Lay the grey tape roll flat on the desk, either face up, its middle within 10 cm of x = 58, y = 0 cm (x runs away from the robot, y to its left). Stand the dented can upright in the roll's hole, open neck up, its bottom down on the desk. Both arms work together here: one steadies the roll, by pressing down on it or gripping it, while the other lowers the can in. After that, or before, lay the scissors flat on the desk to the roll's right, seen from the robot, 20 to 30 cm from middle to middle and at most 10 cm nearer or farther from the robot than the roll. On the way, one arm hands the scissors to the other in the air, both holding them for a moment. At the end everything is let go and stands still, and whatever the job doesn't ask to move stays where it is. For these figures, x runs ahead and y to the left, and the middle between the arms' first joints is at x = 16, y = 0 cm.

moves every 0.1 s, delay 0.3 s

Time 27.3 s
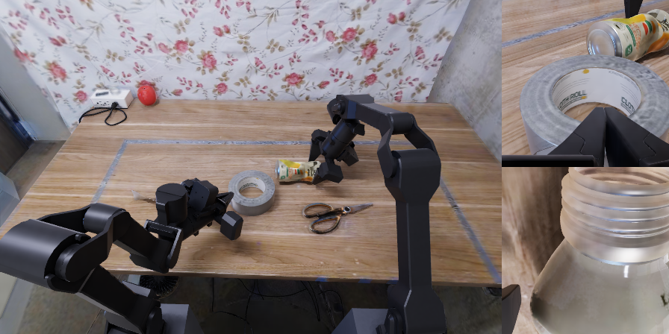C547 R545657392463593498498497400085 L488640360562527573576500435000

R500500500500499500460
R501501500500500500460
R500500500500500500460
R500500500500500500460
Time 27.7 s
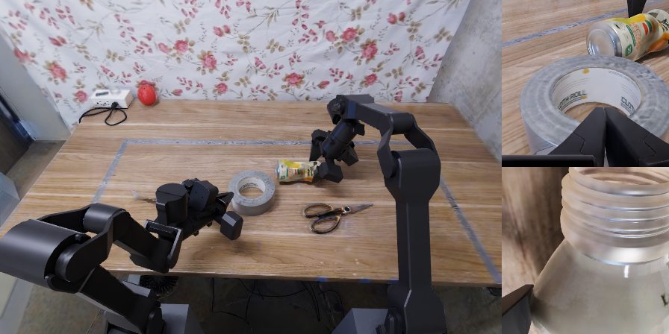C547 R545657392463593498498497400067 L488641360562527573576500435000

R500501500500500500460
hold
hold
hold
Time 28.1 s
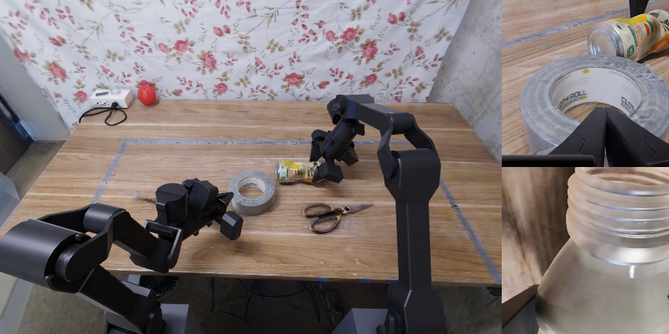C547 R545657392463593498498497400063 L488641360562527573576500435000

hold
R500495500 L502506503
R500490500 L505511506
R500476500501499500490 L505513507
R500465501503497500490 L505514506
R499455501515486500490 L503511504
R499451501526476500490 L502509502
R494454500532469498490 L501507502
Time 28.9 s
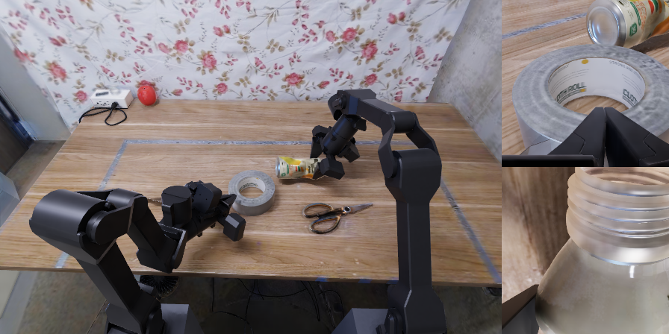C547 R545651392463593498499498400063 L489645362562528573576500435000

R489460497533468497490 L500507501
R482468494533467495490 L500505501
R478472492533467494490 L500505500
R474479491533467492490 L500504499
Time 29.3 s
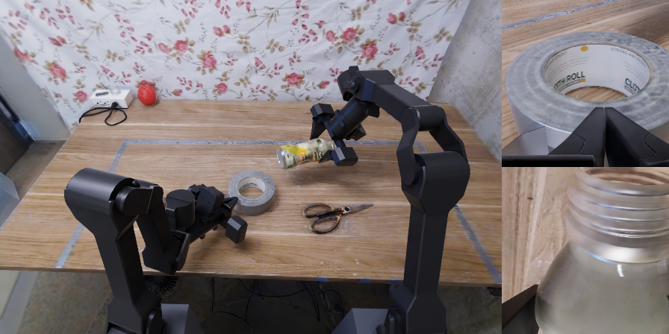C547 R544633393460590518531531410062 L490649362563527573576500435000

R472483490534467492490 L500504499
R471488489534468491490 L499503500
R470489488535469490490 L499504500
R470488488536471489490 L499503499
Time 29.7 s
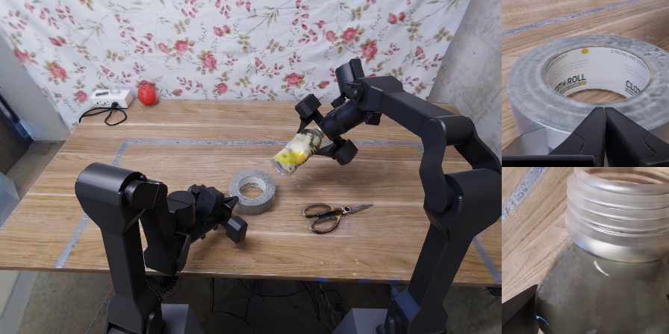C547 R534623390453580537567559456062 L490649363563525574576501435000

R469488488536472489490 L500503499
R467489488537473489490 L499503499
R466489487537474489490 L500503499
R463492485537475489490 L499503499
